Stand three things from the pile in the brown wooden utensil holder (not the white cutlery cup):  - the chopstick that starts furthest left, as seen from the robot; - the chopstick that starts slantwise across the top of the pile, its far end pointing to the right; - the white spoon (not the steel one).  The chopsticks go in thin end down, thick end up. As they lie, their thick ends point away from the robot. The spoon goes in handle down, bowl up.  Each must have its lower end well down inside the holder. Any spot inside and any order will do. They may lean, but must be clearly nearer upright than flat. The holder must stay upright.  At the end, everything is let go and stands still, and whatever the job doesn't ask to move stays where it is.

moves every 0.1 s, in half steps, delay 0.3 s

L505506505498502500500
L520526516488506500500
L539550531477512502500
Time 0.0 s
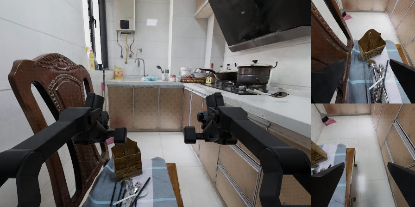C512 R550570395501565576600501498087 L450570396503564577600498498086

L558576541469518505500
L573596545462522508500
L582614539458526509500
L588622530456526510500
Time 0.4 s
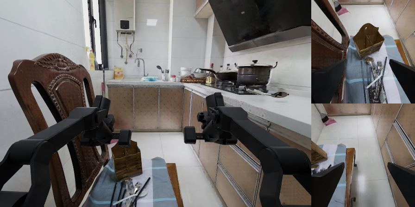C512 R550570395501565576600501498087 L458580401507574567600498491086

L590626518457526511500
L584618507461524511500
L572606496467522513500
L552582493474516510500
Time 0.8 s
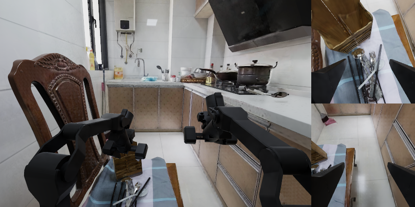C512 R550570395501565576600501498087 L475604407511591539596500473086

L532550493485510505500
L513518498493504503500
hold
hold
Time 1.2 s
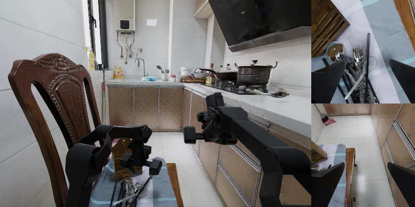C512 R550570395501565576600501498087 L486622405509598520593500462086

hold
hold
L500506502500500500460
L501514506500500500460
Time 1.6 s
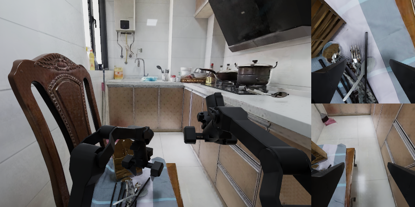C512 R550570395501565576600501498087 L487622405509598520592500462079

L503520509500500500460
L503522509500500500469
L503524509500500500491
L503526509
L505526509
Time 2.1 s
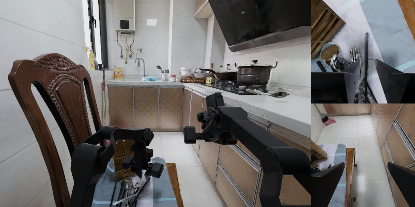C512 R550570395501565576600501498087 L487625407509598520592500462023

L505526509
L503528509
L501530506
L502518502
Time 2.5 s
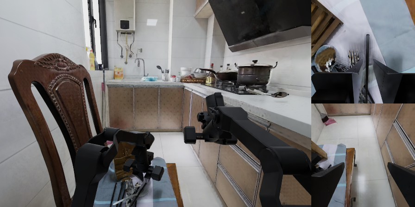C512 R550570395501565576600501498087 L488630408509598520592500462018

L502514502
L503518505
L501514504500500500481
L500506502500500500481
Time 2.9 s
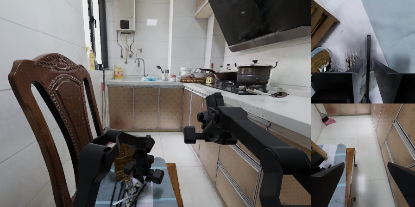C512 R550570395501565576600501498087 L488634409509598520592500462018

L500500498500500500493
L500500498500500500495
L500500498500500500495
L500500500500500500495
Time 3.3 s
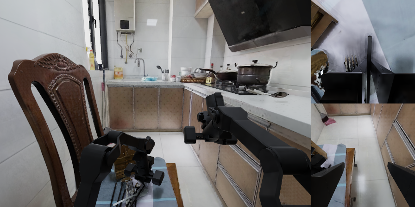C512 R550570395501565576600501498087 L488636410509598520592500462004

L507488497
L511472498
L508446501509498495495
L507426505517498493495
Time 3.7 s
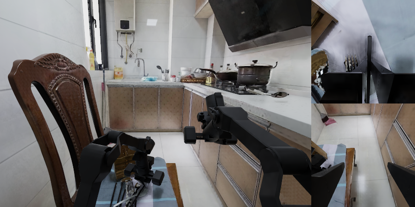C512 R550570395501565576600501498087 L488636409509598519592500462004

L495414515526496488495
L486412522533496484495
L481410527536496482495
L481410527536494482495
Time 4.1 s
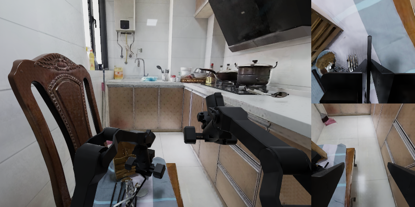C512 R550570395501565576600501498087 L490622411513595530593500462004

L481408525536496482495
L479410525536496482495
L480408531537496484495
L480406535537494486495
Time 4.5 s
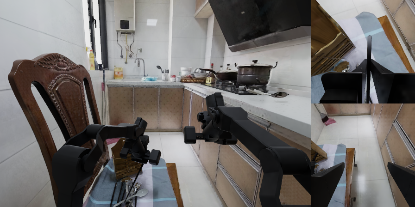C512 R550570395501565576600501498087 L486605417522582553594497465004

L476404544539494489495
L473400552539494489495
L472398556539494489495
L472398556539496489495
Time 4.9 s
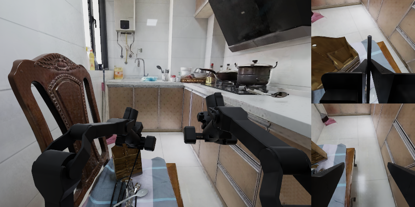C512 R550570395501565576600501498087 L482586424527563573595496468004

L471400558539496489495
L471400558538494491495
L478416547538496491495
L481434537538498491495
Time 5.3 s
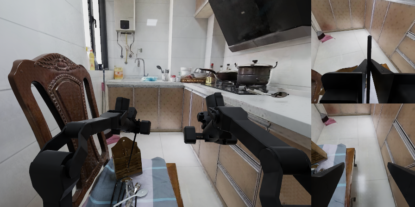C512 R550570395501565576600501498087 L476566437529539588595497470004

L493464519538502492495
L499486508538502492495
L500500502529502495495
L500498500521502498495
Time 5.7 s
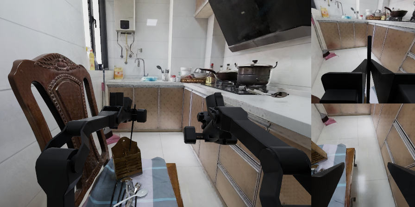C512 R550570395501565576600501498087 L472552445528512595596498472004

L500500498508502499495
hold
hold
hold
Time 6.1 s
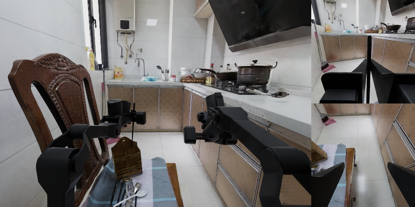C512 R550570395501565576600501498087 L472552445530496595595501470004

hold
L499514504
L503550509
L504596513
L503628509
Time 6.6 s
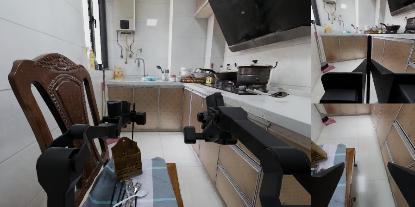C512 R550570395501565576600501498087 L472553445530496595595501470004

L503630496
L502608488
L502568486
L499526494
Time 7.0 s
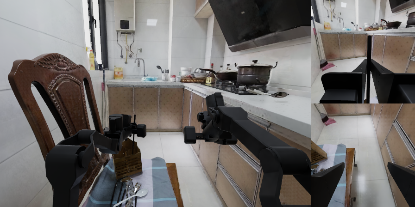C512 R550570395501565576600501498087 L472575446530497595595500470004

L500504498
hold
hold
hold
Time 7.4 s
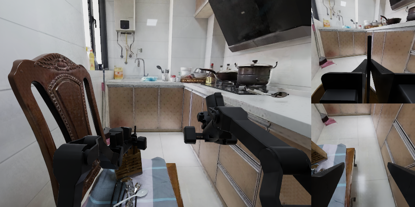C512 R550570395501565576600501498087 L473583444530497595595500470004

L500502500500500498517
L500502500500500498517
L500500500500500500515
hold
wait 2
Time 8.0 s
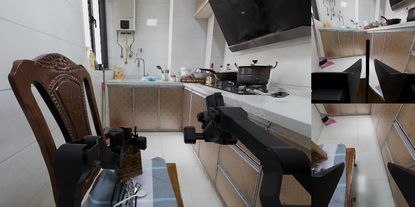C512 R550570395501565576600501498087 L473584444530497595595500470021

hold
L496490487498500502500
L492484474493500503500
L488470453486502508505
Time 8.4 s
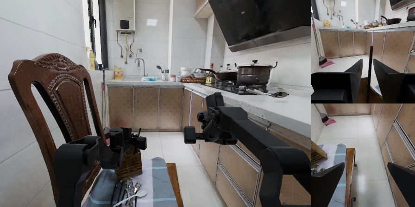C512 R550570395501565576600501498087 L472583444530497595595500470021

L484462438482502511505
L485462436475502514515
L488466441473502516512
L494476456477504514511
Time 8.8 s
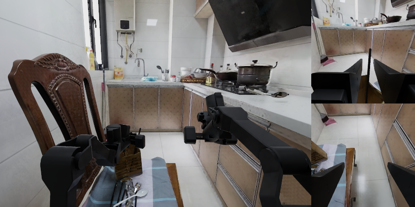C512 R550570395501565576600501498087 L470577436531505595595502469026

L495484469484504509500
L497492485493502505500
L499498496
hold
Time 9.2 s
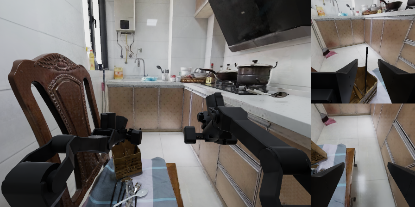C512 R550570395501565576600501498087 L469572427532522592594505466041

hold
hold
hold
L502504500498500502500
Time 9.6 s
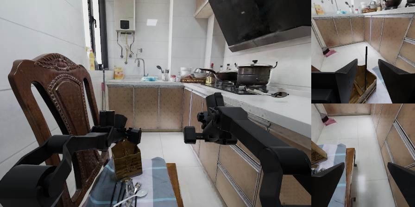C512 R550570395501565576600501498087 L468571426532523592594506466041

L508518503493500505500
L515536507484502507500
L521556508478504512500
L528570503471508517500
L535582498464510522500
L538590491459512525500
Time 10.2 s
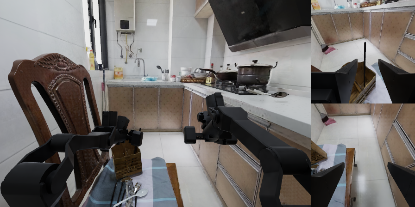C512 R550570395501565576600501498087 L471578427532533589593507464041

L540594483459514527500
L537598472456518531500
L537594462456520533500
L533590451456522533500
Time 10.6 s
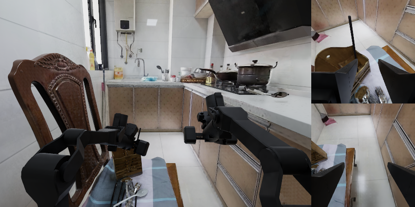C512 R550570395501565576600501498087 L478595425531561573588511453041

L530582446456524533500
L522572443458526531500
L517560440460526530500
L512548441463524526500
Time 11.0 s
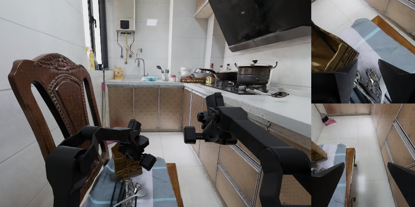C512 R550570395501565576600501498087 L485613415524586545576513436041

L509538449469520525500
L505528458476516520500
L502518468481514515500
L502510480488510508500
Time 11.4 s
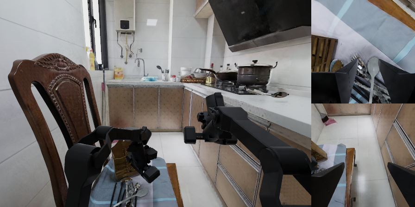C512 R550570395501565576600501498087 L488623403512598518561507421041

L499504492
hold
hold
hold
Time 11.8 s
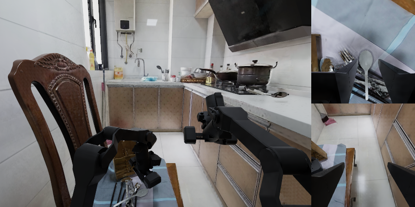C512 R550570395501565576600501498087 L489626398507599509555503417041

hold
L502508502500496500500
L501516506500494500500
L503522509500494500500
L503526509500494500500
L503528507
L501530504
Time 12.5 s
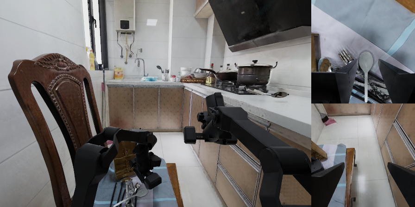C512 R550570395501565576600501498087 L489628399506599509557504418041

L499528504
L498526502
L494518497
L491508492
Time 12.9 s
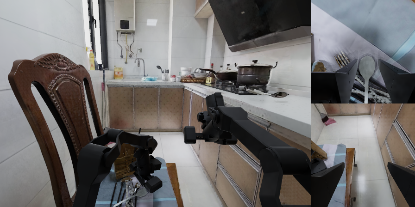C512 R550570395501565576600501498087 L489634400506599509559504420041

L493502495502500500495
L496500499502500500495
hold
hold
